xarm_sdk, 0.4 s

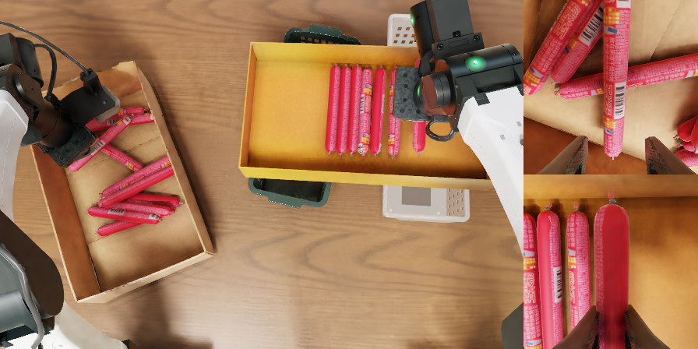R 414 -166 156, 28 0 -96, -6 -100 -1, 16. L 371 374 87, 4 2 -100, -70 -71 -4, 36. Camera 144 -3 875, 21 9 -97, 2 -100 -9
right.set_servo_cartesian([413.7, -165.7, 155.7, -179.2, -16.4, -3.7])
right.set_gripper_position(143)
left.set_servo_cartesian([370.6, 374.2, 86.6, -177.4, -0.9, -44.7])
left.set_gripper_position(330)

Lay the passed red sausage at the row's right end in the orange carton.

right.set_servo_cartesian([418.4, -161.9, 125.1, -180.2, -13.3, -2.9])
right.set_gripper_position(94)
left.set_servo_cartesian([372.9, 379.7, 55.7, -179.4, 0.2, -45.6])
left.set_gripper_position(327)
